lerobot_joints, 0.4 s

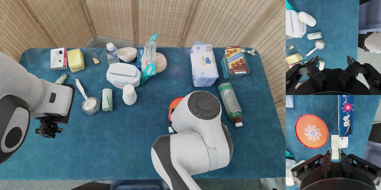R joints 11 -20 10 -160 4 142 48, 350 -126 163, 2 0 -100, -97 -24 -2, 18. L joints 1 -42 0 -153 1 113 45, 337 255 314, 4 1 -100, -100 0 -4, 85. Camera 220 1 830, 37 2 -93, 7 -100 1
{"right_j1.pos": 11.2, "right_j2.pos": -19.9, "right_j3.pos": 9.6, "right_j4.pos": -160.4, "right_j5.pos": 4.3, "right_j6.pos": 141.9, "right_j7.pos": 47.8, "right_grip.pos": 22, "left_j1.pos": 0.5, "left_j2.pos": -41.6, "left_j3.pos": 0.0, "left_j4.pos": -152.8, "left_j5.pos": 0.7, "left_j6.pos": 113.1, "left_j7.pos": 45.4, "left_grip.pos": 100}

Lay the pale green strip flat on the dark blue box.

{"right_j1.pos": 6.9, "right_j2.pos": -25.2, "right_j3.pos": 3.2, "right_j4.pos": -165.0, "right_j5.pos": 2.3, "right_j6.pos": 139.9, "right_j7.pos": 37.6, "right_grip.pos": 0, "left_j1.pos": 0.5, "left_j2.pos": -41.6, "left_j3.pos": 0.0, "left_j4.pos": -152.8, "left_j5.pos": 0.7, "left_j6.pos": 113.1, "left_j7.pos": 45.4, "left_grip.pos": 100}
